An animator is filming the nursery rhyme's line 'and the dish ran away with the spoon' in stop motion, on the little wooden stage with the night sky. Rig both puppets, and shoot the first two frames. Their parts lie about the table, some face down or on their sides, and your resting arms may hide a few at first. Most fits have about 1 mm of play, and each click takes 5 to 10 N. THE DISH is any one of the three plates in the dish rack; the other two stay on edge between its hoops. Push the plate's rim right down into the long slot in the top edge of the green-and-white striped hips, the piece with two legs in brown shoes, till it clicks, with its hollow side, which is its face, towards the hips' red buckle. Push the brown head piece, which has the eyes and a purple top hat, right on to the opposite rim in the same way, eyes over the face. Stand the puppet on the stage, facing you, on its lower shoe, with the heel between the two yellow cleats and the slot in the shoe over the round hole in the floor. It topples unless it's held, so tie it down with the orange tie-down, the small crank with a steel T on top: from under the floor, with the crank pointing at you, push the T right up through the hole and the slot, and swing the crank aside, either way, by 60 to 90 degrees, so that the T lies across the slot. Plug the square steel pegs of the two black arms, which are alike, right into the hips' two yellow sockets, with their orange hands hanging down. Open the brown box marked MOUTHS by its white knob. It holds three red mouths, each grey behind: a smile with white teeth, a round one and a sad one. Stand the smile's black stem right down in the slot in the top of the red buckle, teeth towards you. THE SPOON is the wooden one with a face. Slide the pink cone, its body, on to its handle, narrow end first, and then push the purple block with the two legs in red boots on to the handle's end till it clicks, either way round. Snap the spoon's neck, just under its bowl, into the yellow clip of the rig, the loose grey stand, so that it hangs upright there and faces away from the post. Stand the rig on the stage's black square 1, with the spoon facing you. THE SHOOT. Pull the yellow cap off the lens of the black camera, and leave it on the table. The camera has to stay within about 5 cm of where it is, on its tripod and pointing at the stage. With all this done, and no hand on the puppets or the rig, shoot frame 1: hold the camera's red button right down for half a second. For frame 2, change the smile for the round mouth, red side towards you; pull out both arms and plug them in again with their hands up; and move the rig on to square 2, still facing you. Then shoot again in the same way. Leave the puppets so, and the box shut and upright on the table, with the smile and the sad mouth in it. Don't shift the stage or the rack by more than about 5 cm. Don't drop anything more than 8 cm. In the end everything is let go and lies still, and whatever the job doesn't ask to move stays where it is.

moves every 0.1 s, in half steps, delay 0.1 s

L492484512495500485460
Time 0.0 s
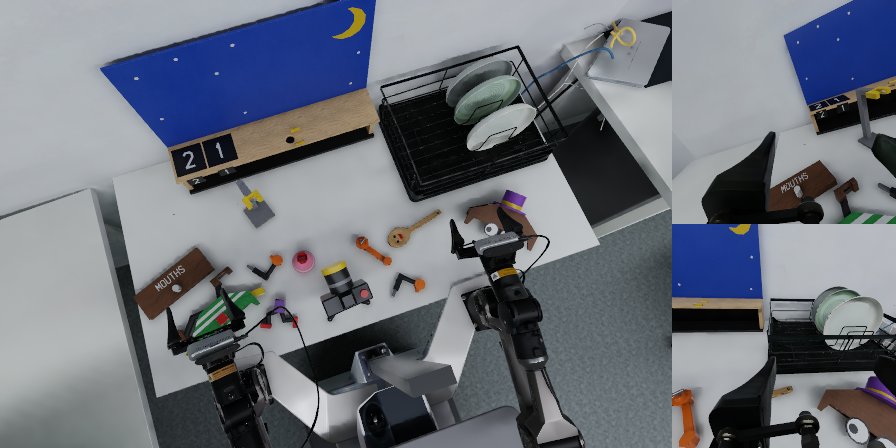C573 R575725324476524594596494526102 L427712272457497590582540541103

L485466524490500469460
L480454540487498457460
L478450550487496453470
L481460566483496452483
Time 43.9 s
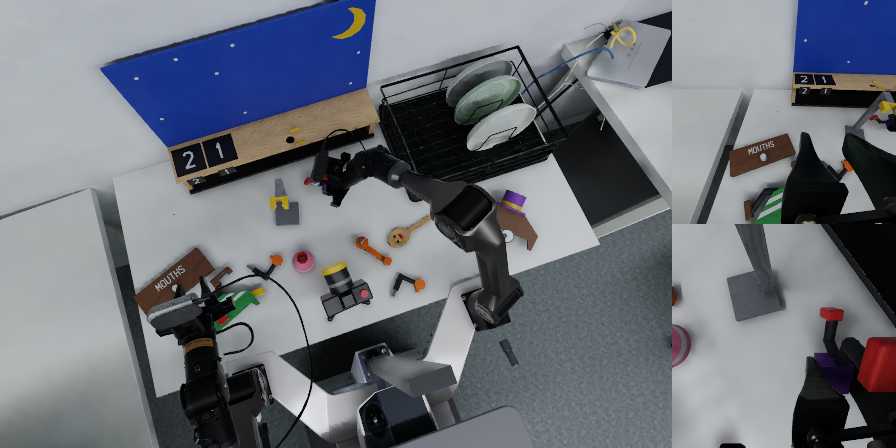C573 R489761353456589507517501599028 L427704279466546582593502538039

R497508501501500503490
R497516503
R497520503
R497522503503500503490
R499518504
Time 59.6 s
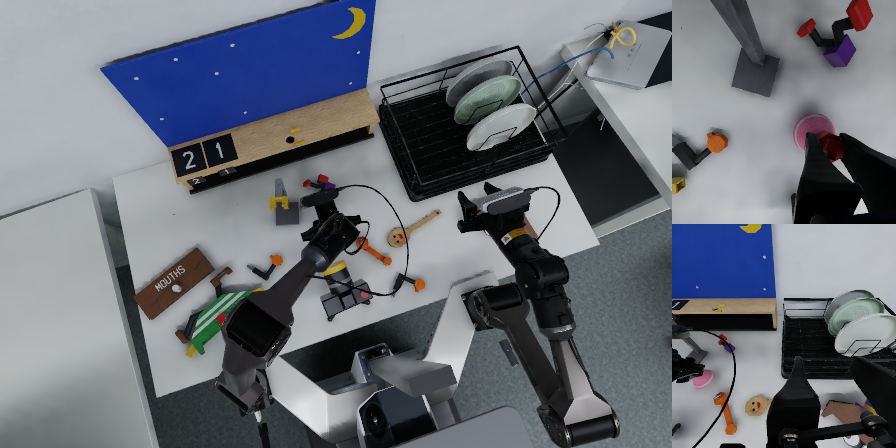C573 R567703331470547583594499535051 L491751322488595530594501534027

L499496504
L499496502
L499496502
L497496501
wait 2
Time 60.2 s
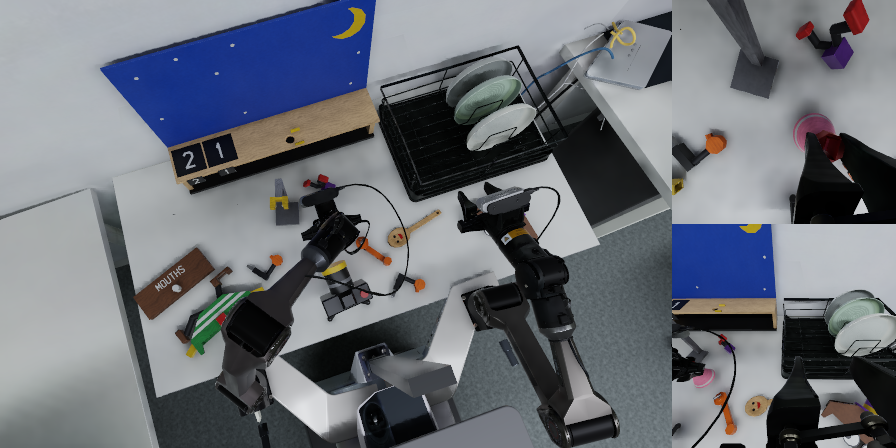C573 R567703331470547583594499535051 L491751323488594531594500534027

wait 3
L498500506
L496500511
L493502514
L493504514497500503490
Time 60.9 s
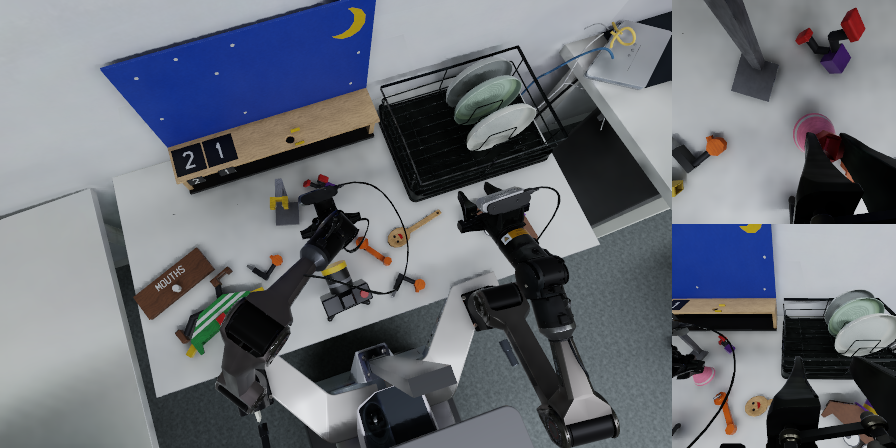C573 R567703331470547583594499535051 L491750324489594532594499534027

L495510507
L497512501
L498512495
L496512494
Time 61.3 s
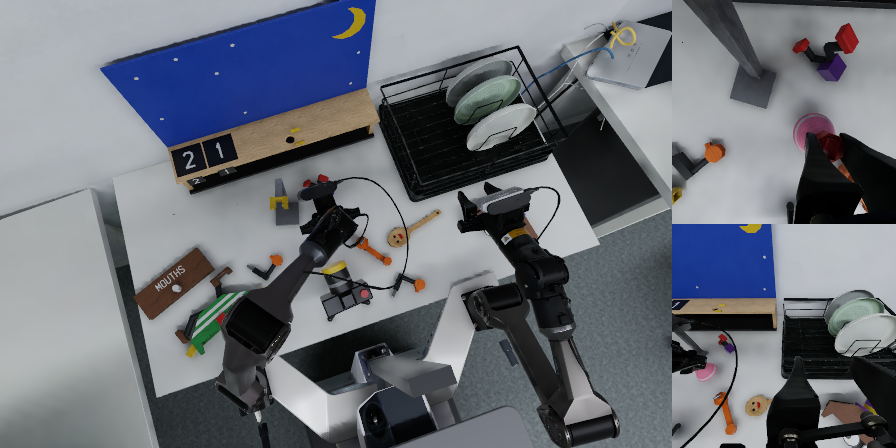C573 R567703331470547583594499535051 L491749327489594533594499534027

L496510494
L498510495
L498510493
L499506496
L499504496
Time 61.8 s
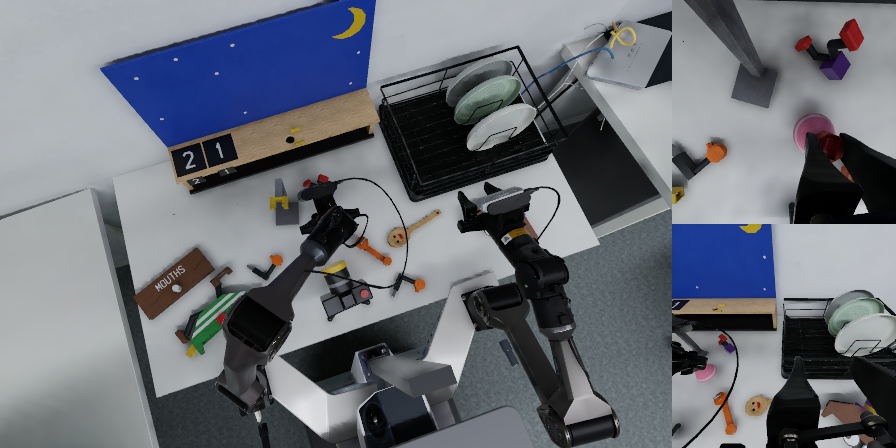C573 R567703331470547583594499535051 L490750326488594532594501534027

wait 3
L501514498
L501522498
L499528497
L501528498
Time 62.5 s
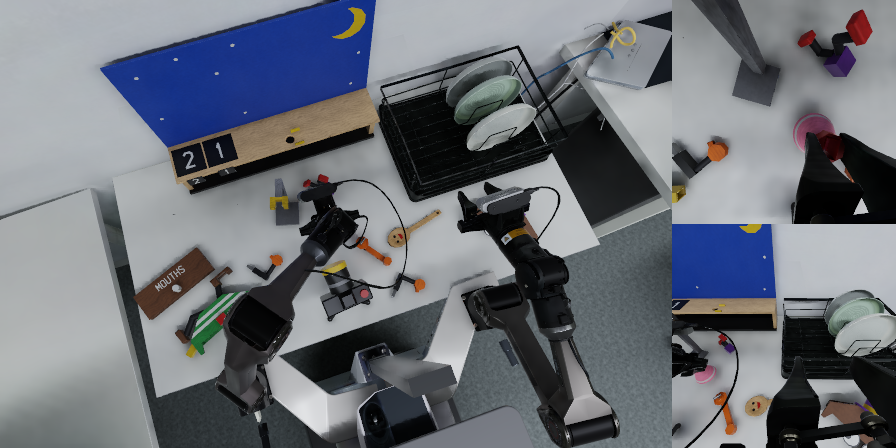C573 R567703331470547583594499535051 L490752325487594530594502534027

L501524503
L503520503
L502514505503498499490
L502514505
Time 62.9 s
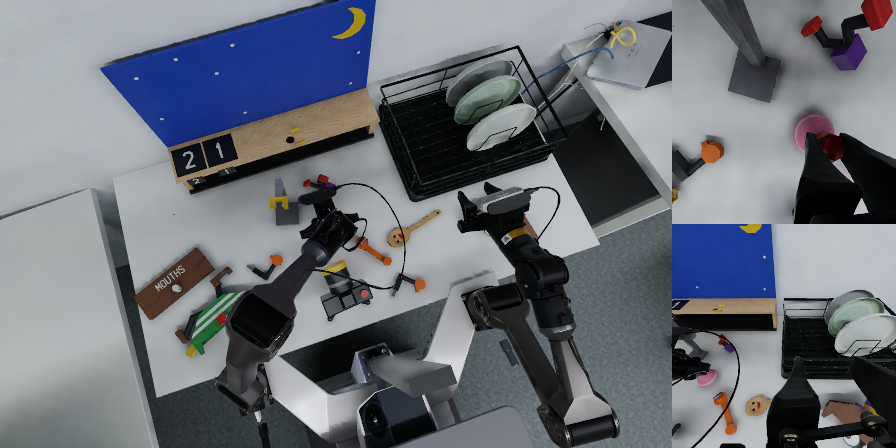C573 R567703331470547583594499535051 L490756325487595529594502535027

L500516506
L500512506
L500508506
L500504506
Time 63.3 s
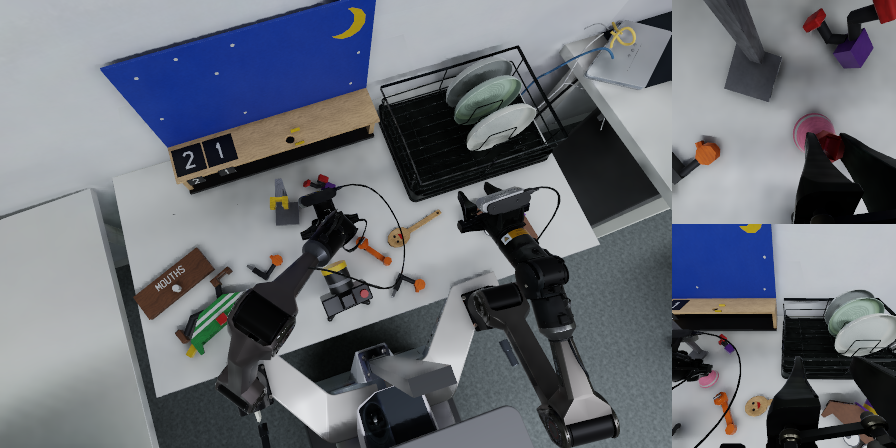C573 R567703331470547583594499535051 L490758325487595529593502535027

L500502506
L501502504
L501502504
L501502504
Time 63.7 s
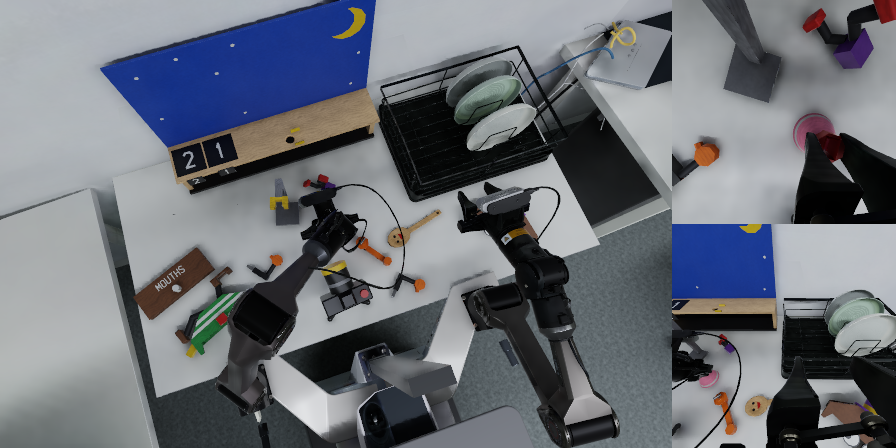C573 R567703331470547583594499535051 L490758325487595530594502535027

hold
hold
hold
hold
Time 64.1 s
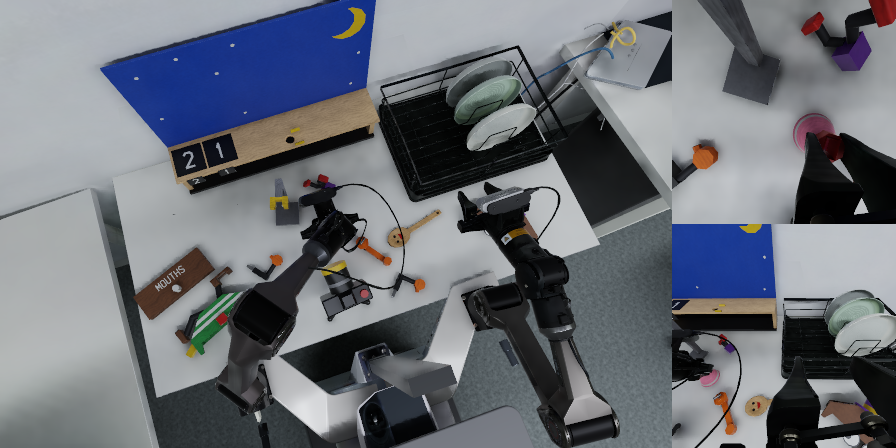C573 R567703331470547583594499535051 L490758325487594530594501535027

L500500500500500500524
L501500498500500500524
L503478491500500500519
L505456485
L506432477
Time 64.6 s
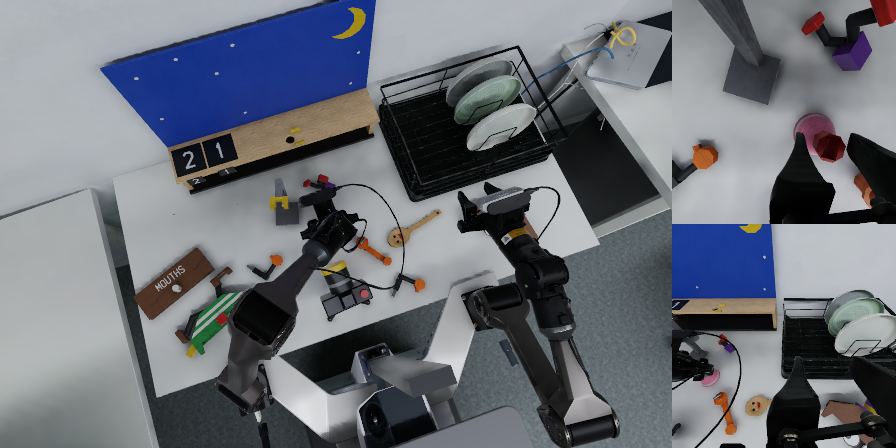C573 R567703331470547583594499535051 L490757325487594531594501535049

L510416472503502499500
L510434478
L507460486
L505482491
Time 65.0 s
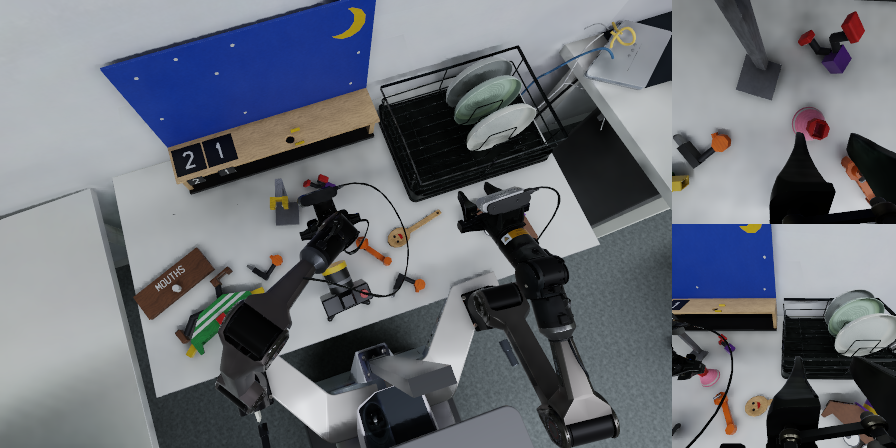C573 R567703331470547583594499535051 L490748323487594533594500535049

L505488491
L507488492
L506488494
L506490496
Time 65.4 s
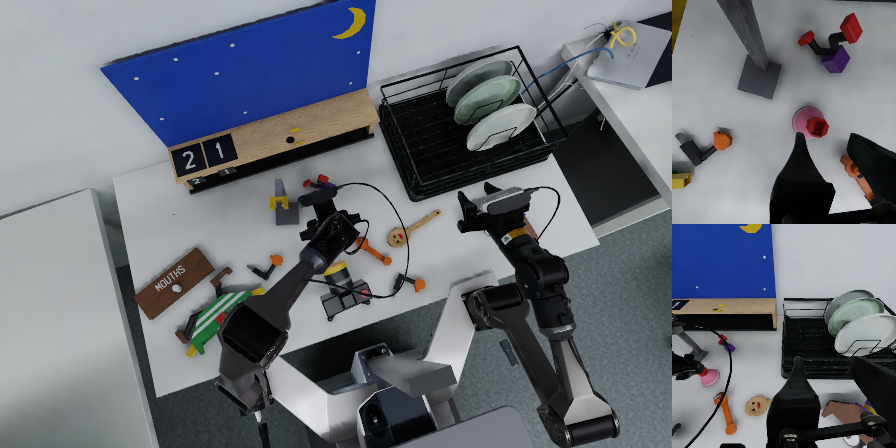C573 R567703331470547583594499535051 L491747322488594532594501535049

L503492499
L503496499
hold
hold
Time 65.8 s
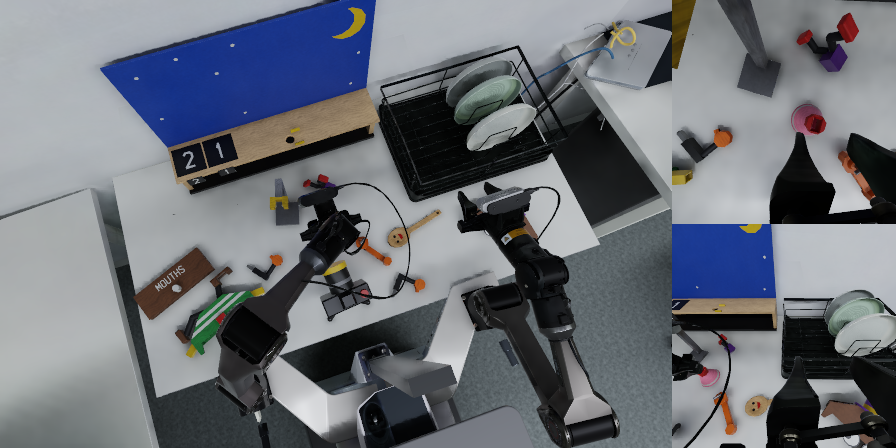C573 R567703331470547583594499535051 L491746322488594532594500534049

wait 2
L498520506500504500500
L496534511502508501500
L494540511499510502500
L495544513499508502500
L493542514
L491538514
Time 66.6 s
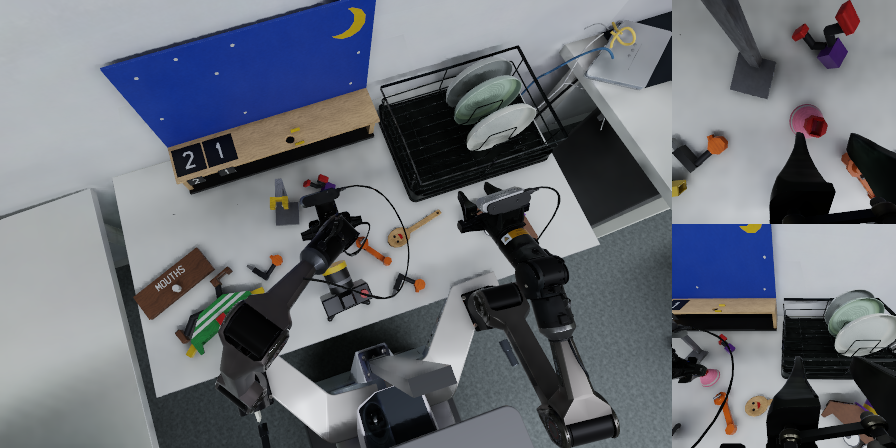C573 R567703331470547583594499535051 L492751323490594532595500531049

L490534511
L490528511
L490526511
L490528511
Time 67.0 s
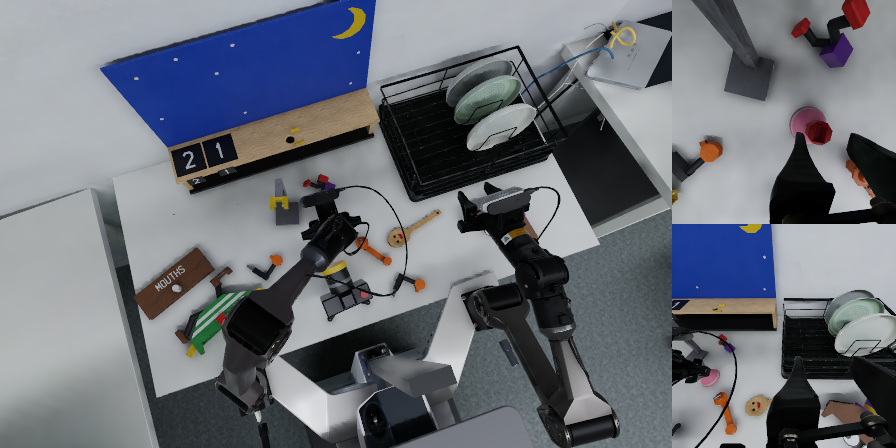C573 R567703331470547583594499535051 L492754324490594532595500530049

L490528511
L490526509
L491520507
L492516506
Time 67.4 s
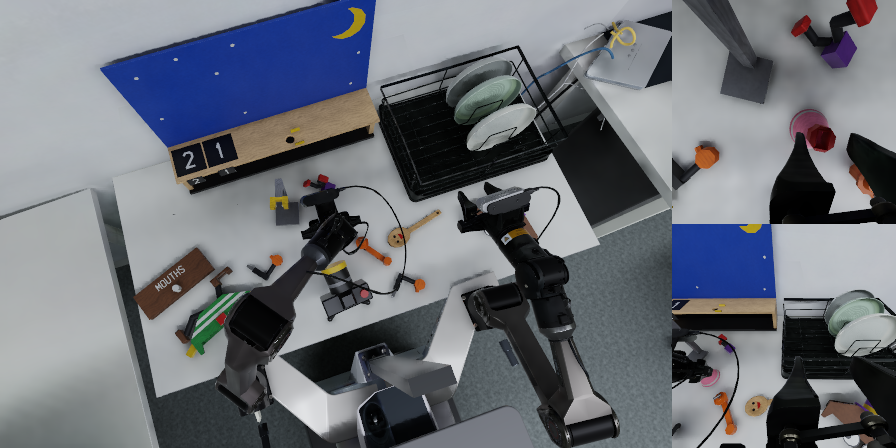C573 R567703331470547583594499535051 L491756324490594532595500530049

L492514504
L490512503
L492510504
L495506502
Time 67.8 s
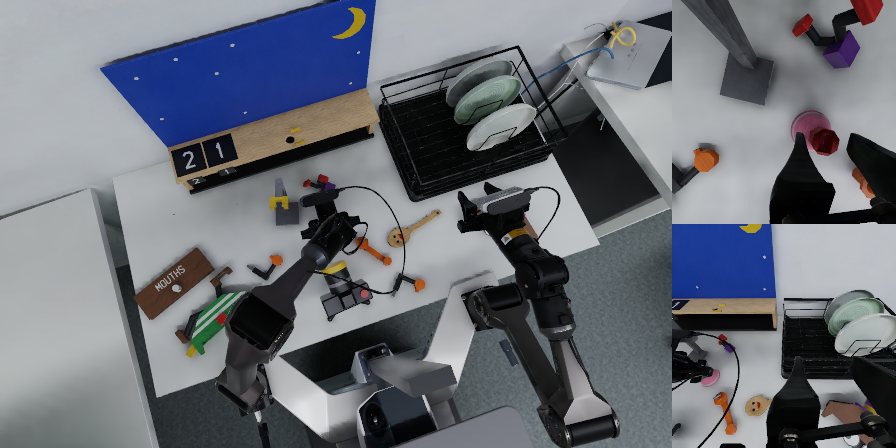C573 R567703331470547583594499535051 L490757325489594532596501530049

hold
hold
hold
hold
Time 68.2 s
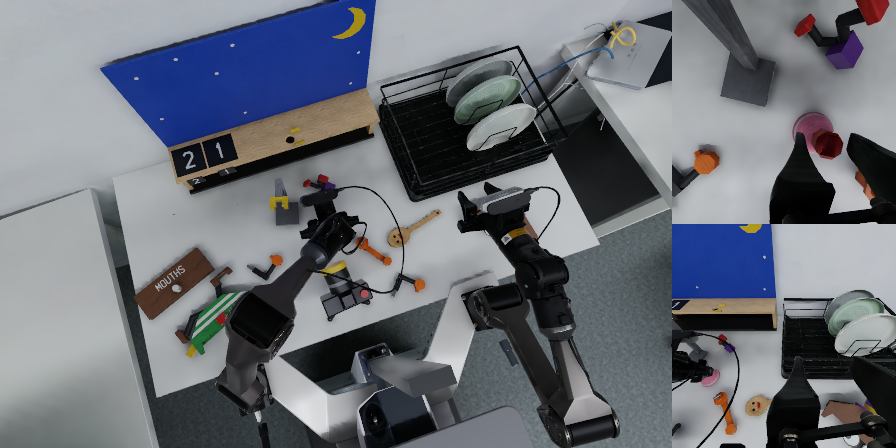C573 R567703331470547583594499535051 L490757325489594532596501530049

L500500500500500500460
L500500500500500500460
L500500500500500500465
L500500500500500500474
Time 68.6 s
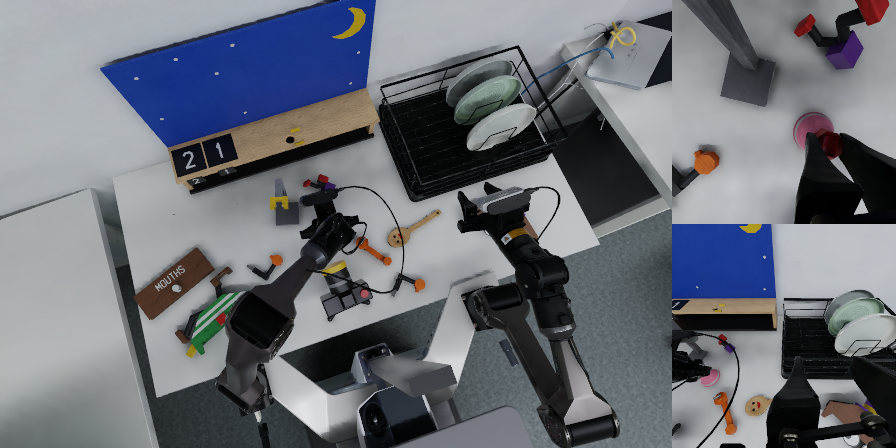C573 R567703331470547583594499535051 L490757325489594533596501530027

L500500500500500500474
L500500500500500500474
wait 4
L500472500
L500444500
L508412501507508498490
L515390499514516496490
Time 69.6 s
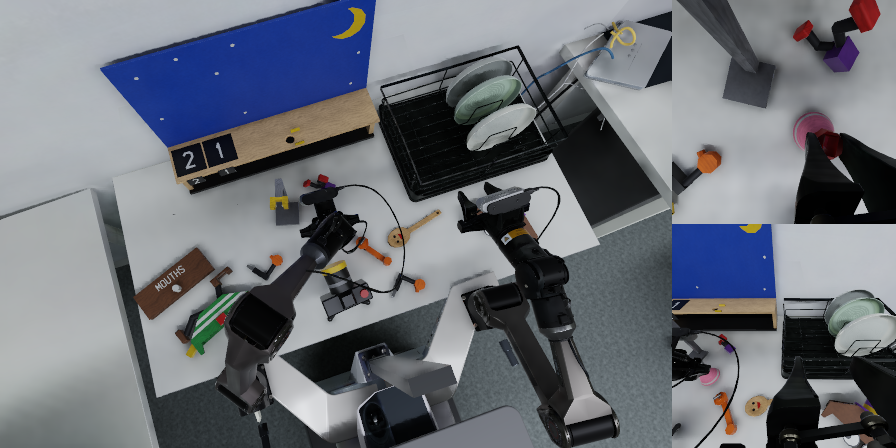C573 R567703331470547583594499535051 L490754326489594533596501529027

L524380493520528497490
L532380488524536498490
L529398476519544500490
L521416469513550505490
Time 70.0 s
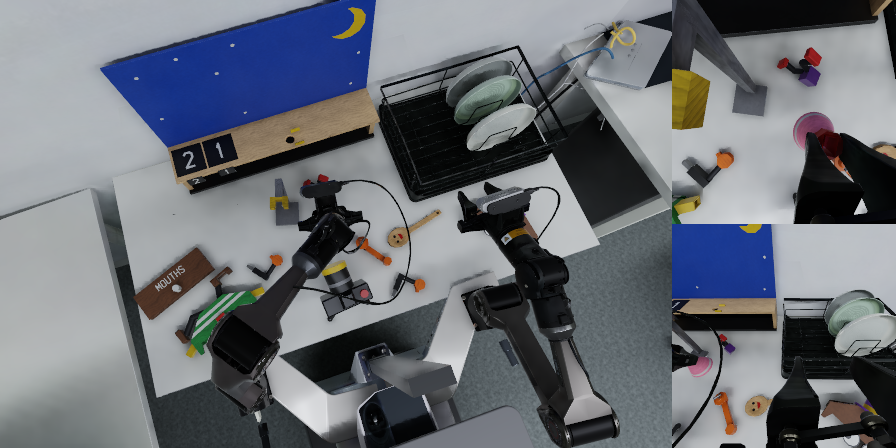C573 R567703331470547583594499535051 L493735325497589545599496513027

L511460463501552509490
L508494460490552509490
L503534467481548506490
L498558476475546504490
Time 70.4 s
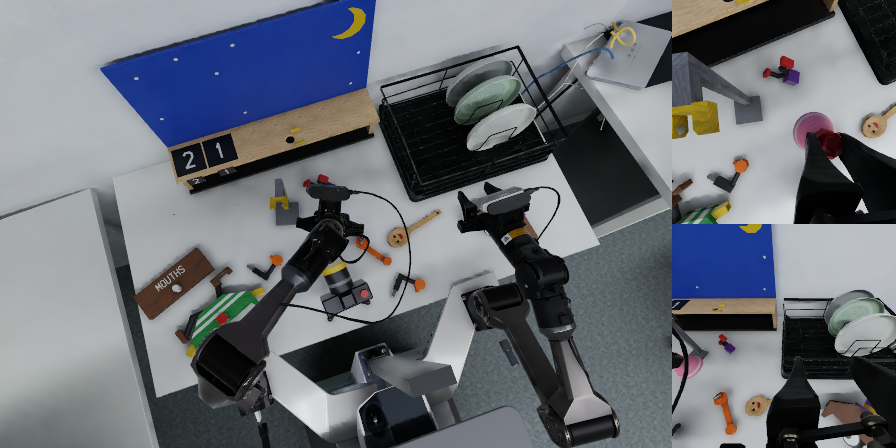C573 R567703331470547583594499535051 L494732320504591542599502485027

L501544485483530500490
L503546499487526500490
L504544508492520497490
L502544511494520498490
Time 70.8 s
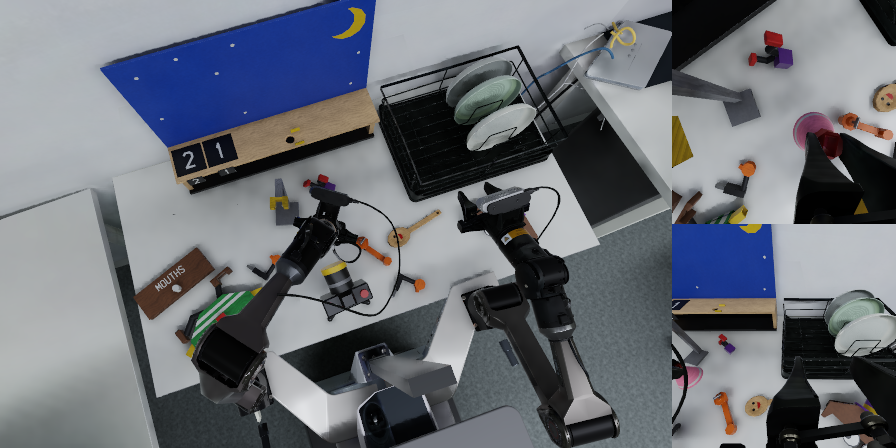C573 R567703331470547583594499535051 L493740319509594532595502469027

L502540511495518496490
L502530511499514497490
L504522512501510496490
L504516512503508497490
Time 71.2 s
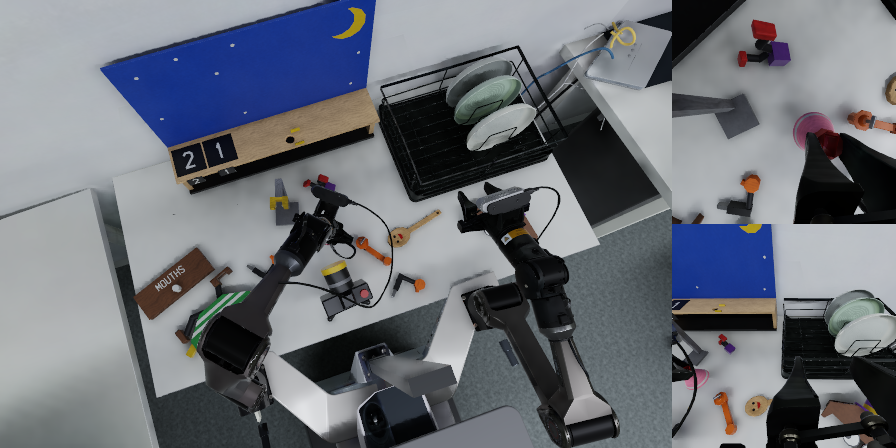C573 R567703331470547583594499535051 L492746320511595530592501462027

L504512512503506497490
L504512512503506497490
L504512512501506496490
L504512512501506496490
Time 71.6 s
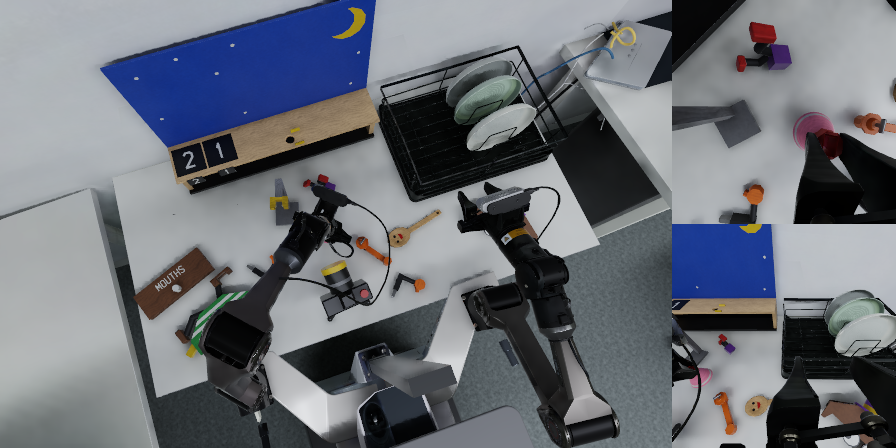C573 R567703331470547583594499535051 L491749322512594531591502459027

L504506508
L507500505
L508498501
L506498500
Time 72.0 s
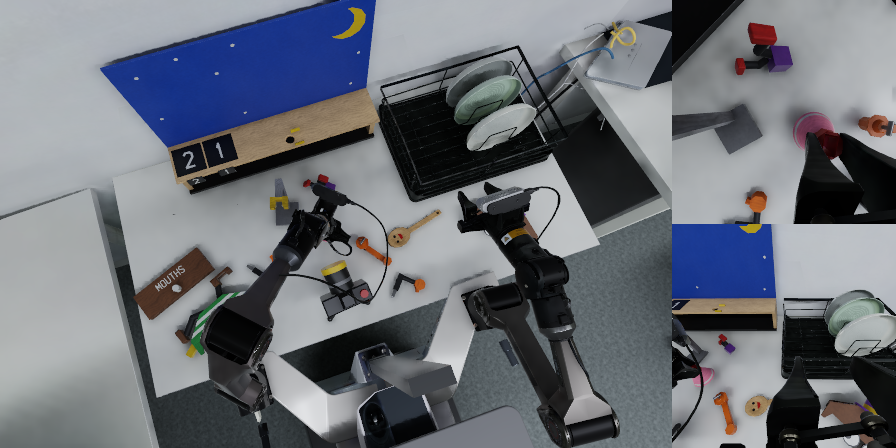C573 R567703331470547583594499535051 L491750323513594530590502457027

L508498501
L508498501
L506498500
L504498501
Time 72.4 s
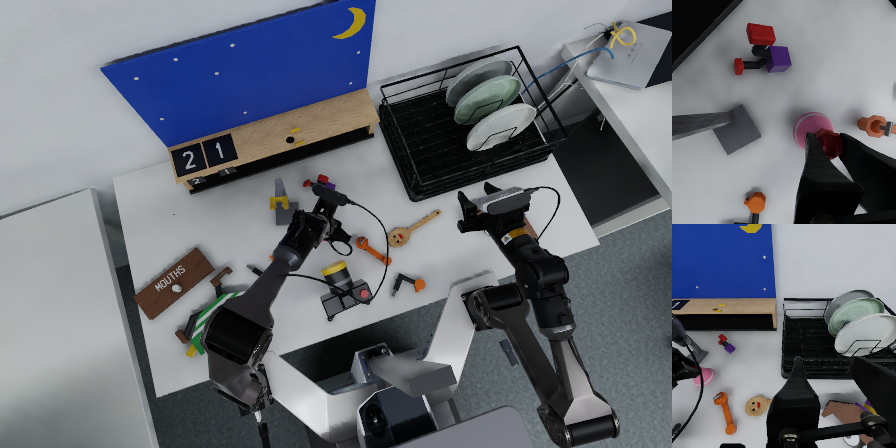C573 R567703331470547583594499535051 L491750323514594530590501457027

hold
hold
hold
L500510500
L499518502
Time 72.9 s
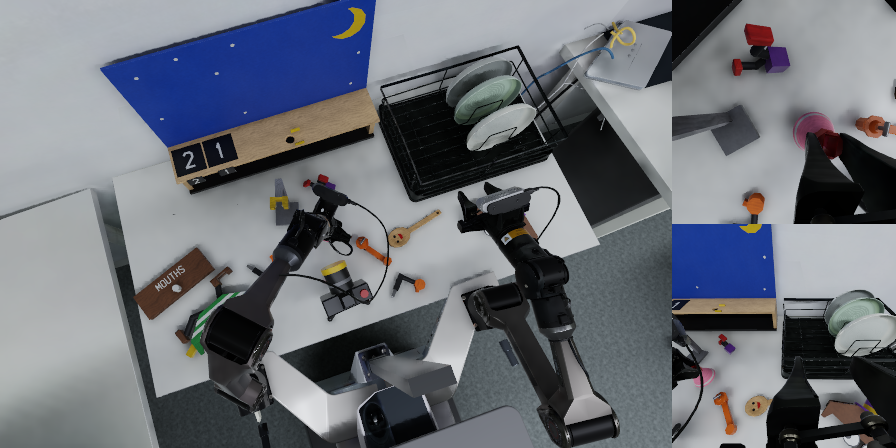C573 R567703331470547583594499535051 L492750323514594531590500457027

L500524500500498500490
L499522497
L497520497
L496520499
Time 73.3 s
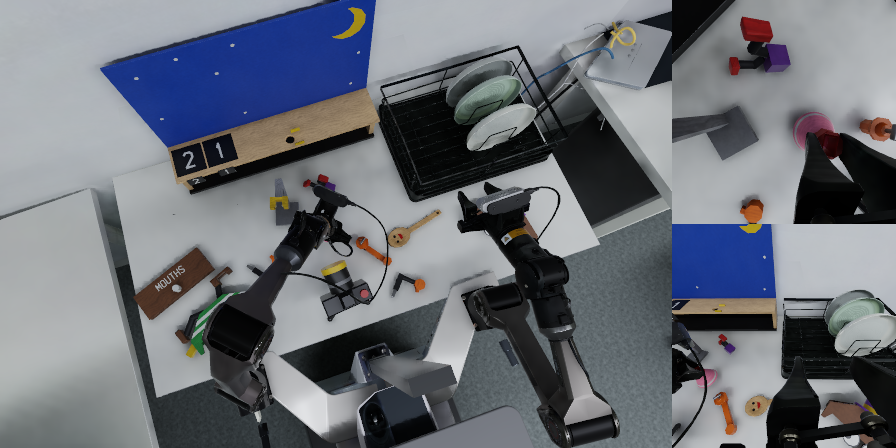C573 R567703331470547583594499535051 L492753323515594531590500457027

L498518499499496502490
L498518499
L496518499
L496514499
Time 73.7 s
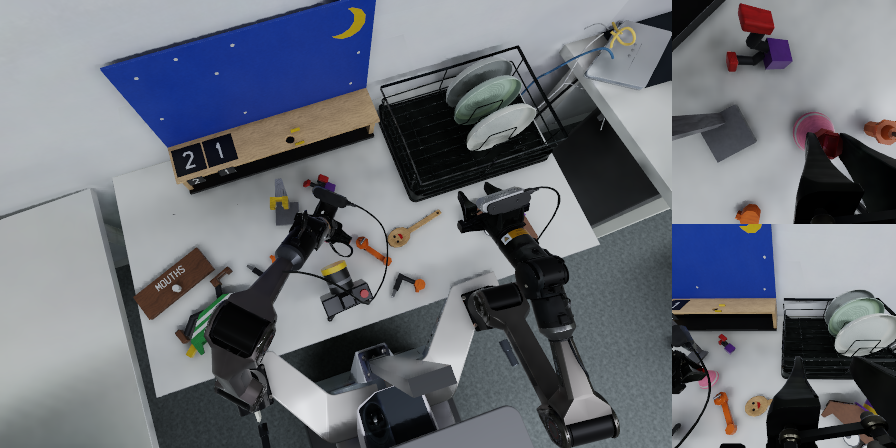C573 R567703331470547583594499535051 L492756323514594531591500459027

L496510499
L496504499
L497504497
L497502497
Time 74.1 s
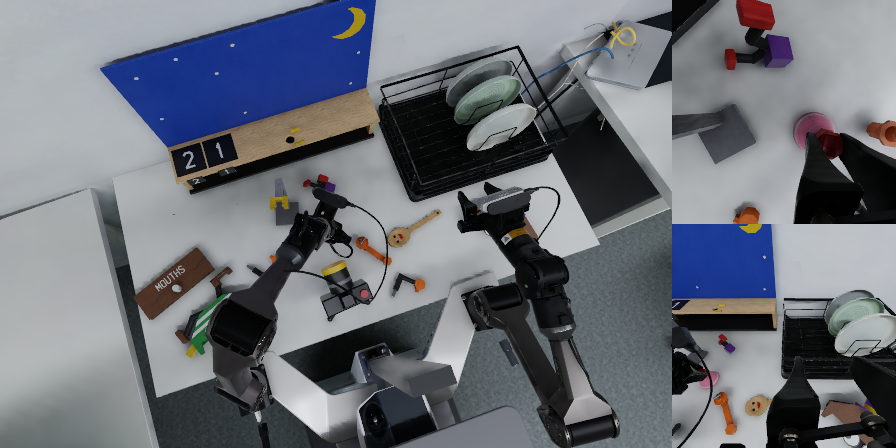C573 R567703331470547583594499535051 L492757323514594531591499459027

L497502497
hold
hold
hold
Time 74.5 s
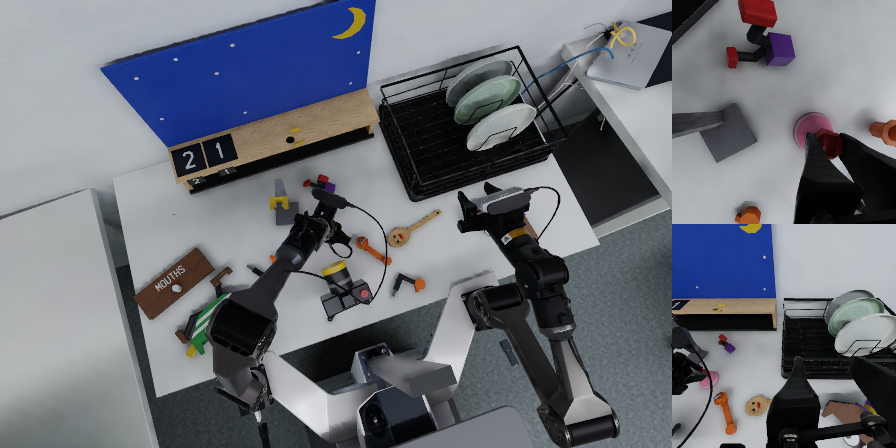C573 R567703331470547583594499535051 L491757323513594531591500459027

hold
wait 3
R489508500487502508500 L500500500500500500524
R477518500474502519500 L499500502500500500524
R466526499464504525500 L496474492500500500520
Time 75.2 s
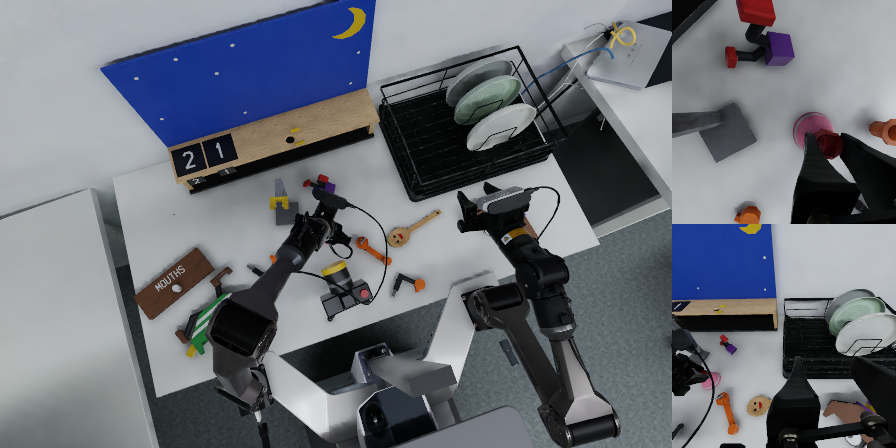C573 R566703330468549581594505534051 L491757323513594531591501459047

R464534500457506527500 L491450482
R461534497455506527500 L490434469
R459534496455506527500 L490430461497502501500
R454534492455506527500 L487434453
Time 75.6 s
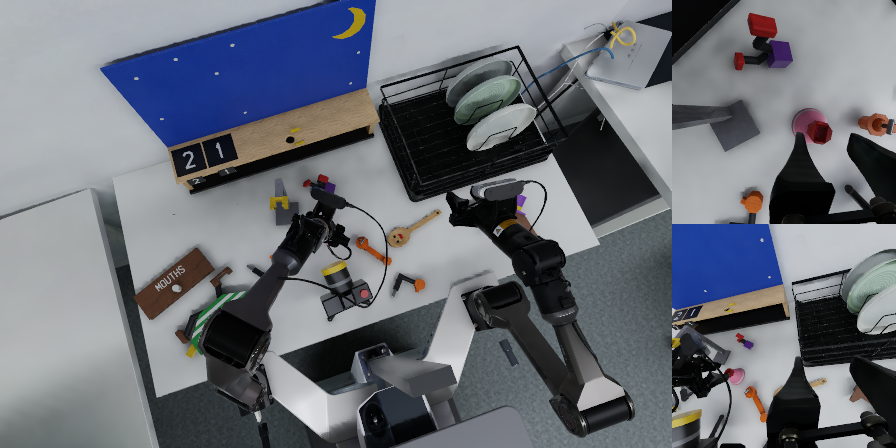C573 R560708330463561570593525528051 L491748320514594532591501459049

R450532491455506527500 L482438447
R451528489456506523500 L470438447501498498500
R453526490459506522500 L460438450503494497500
R461522491467504516500 L461446459503494497500
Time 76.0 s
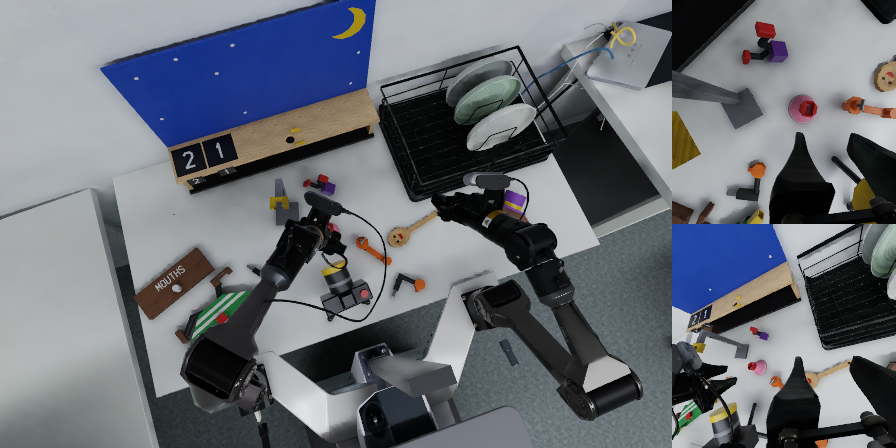C573 R553712329456570556589543517051 L487737312515593533591501458049

R463520489469504515500 L451450464506490496500
R463518489469504515500 L442450465508486494500
R462518489468504514500 L436446465511484493500
R474516491475502510500 L454462475508488494500
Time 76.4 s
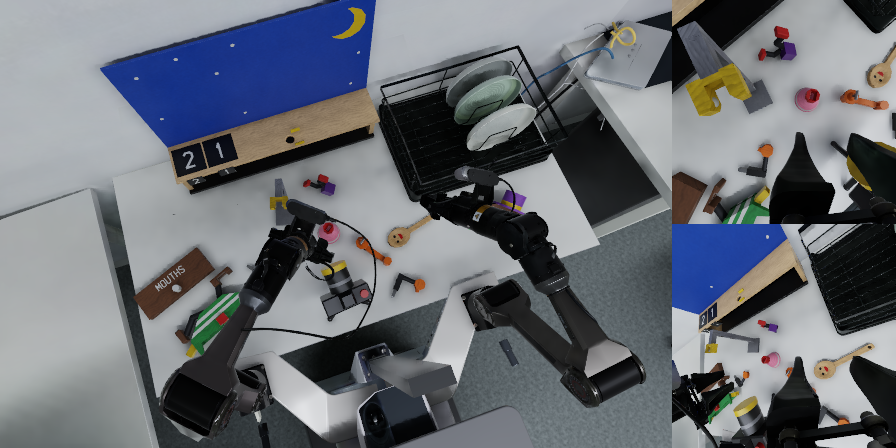C573 R547714327451574547585552507051 L479728307515590540593501464049

R472516490475502510500 L452466475511486493500
R468516489473502512500 L444466472513482494500
R460516488470502513500 L435458469516478491500
R471514492478502509500 L453466482513484492500
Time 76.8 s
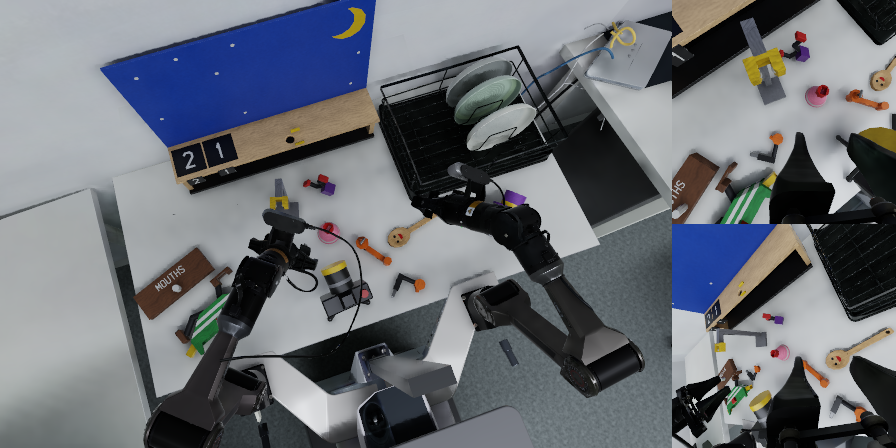C573 R543715326447576539582557500051 L472723303514588546596500471049

R467514491475502510500 L452468481515482493500
R463516489471502511500 L445466476519480494500
R460514486468502512500 L441466475522478493500
R455516484466504513500 L435464473524476493500
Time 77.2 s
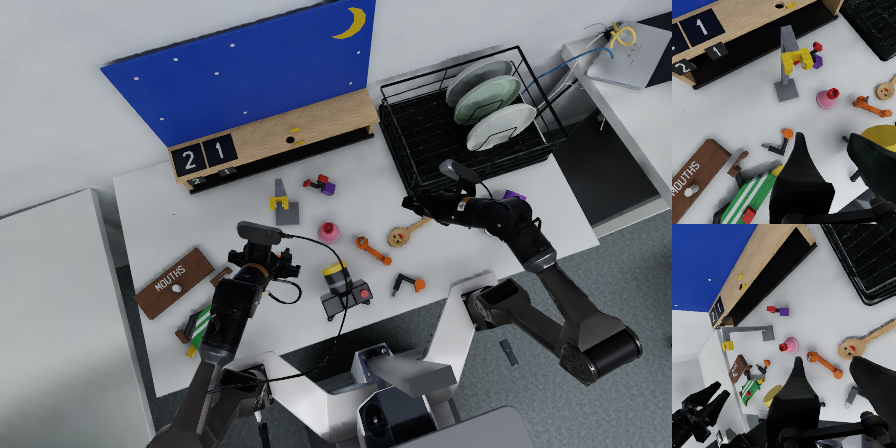C573 R537717325443577528578562489051 L462717298510582557598500482049

R450518485461504514500 L432464470527474495500
R458514487466504512500 L443470474523478495500
R456516487464504513500 L444472472525476496500
R452516485461506514500 L438472470529472497500
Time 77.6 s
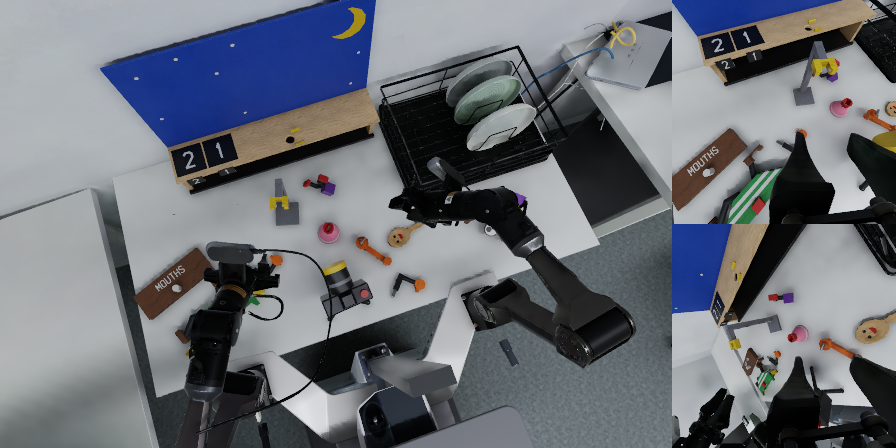C573 R530719324438577517573564476051 L451712293503573568600499496049

R460514488468504512500 L451478476522478497500
R455514489464504513500 L446476473523474500500
R451516489459506513500 L439474468527472503500
R462514489467504510500 L455480476523478502500
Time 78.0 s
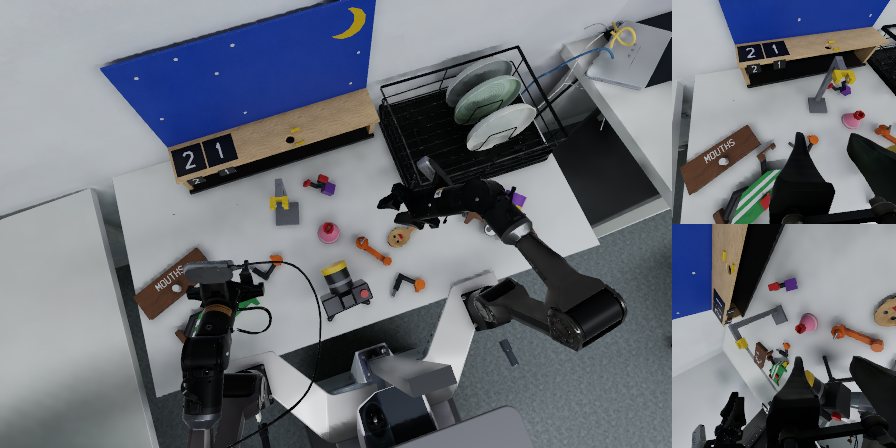C573 R523721323433574505567563461051 L442709288493564577599499510049

R459516490464506511500 L450480472522476503500
R454520492462506512500 L444478468525472507500
R447526494453510513500 L427476462526464511500
R446528496451510513500 L425474461523460512500
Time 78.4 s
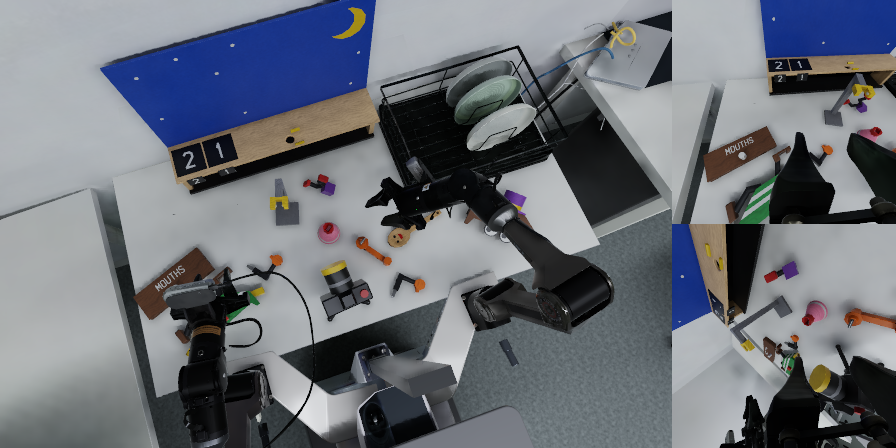C573 R516724323429570495561559446051 L433706282477553582596500527049

R463520496465508509500 L447478475516472510500
R465522496465508509500 L472486488509486505500
R463528498461510510500 L488492498505494504500
R457538502452512509500 L496494501
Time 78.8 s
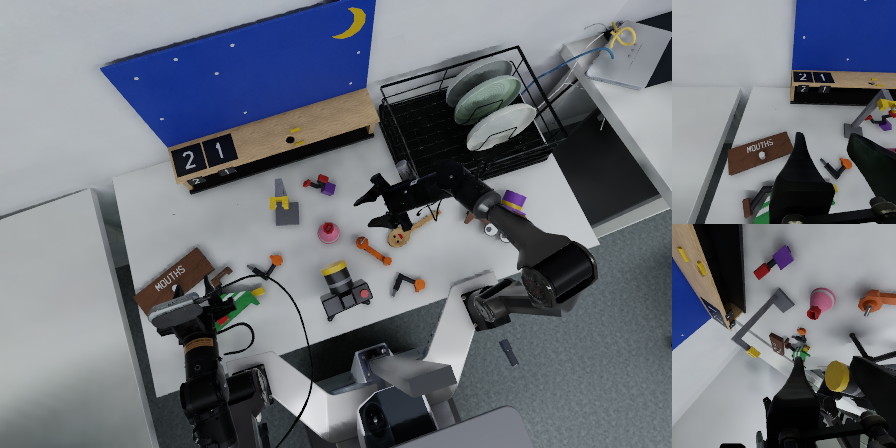C573 R510728324425565487554550432051 L427704279467547582593501537049

R458544504449514507500 L496494501
R463550504449516506500 L497494501
R466554505449516506500 L499496502
R473558503453516502500
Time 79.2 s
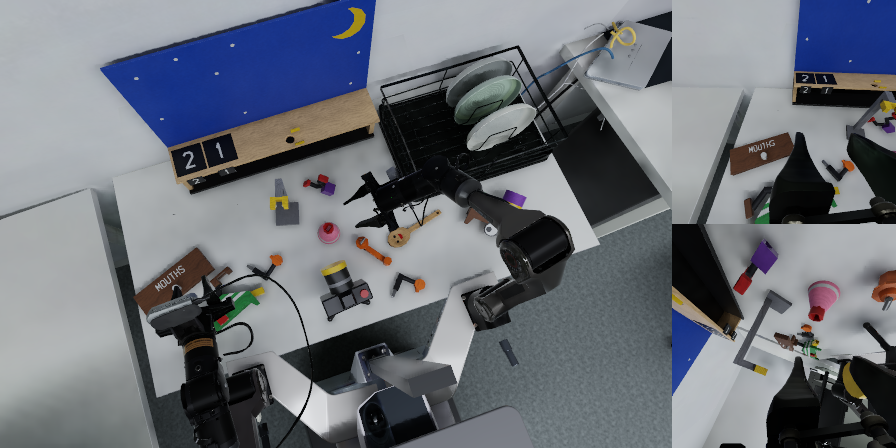C573 R504736325421558479546532417051 L426704279465546582592502539049

R478554501457514502500
R485546499464512500500
R489536496468508500500
R493528495475506500500
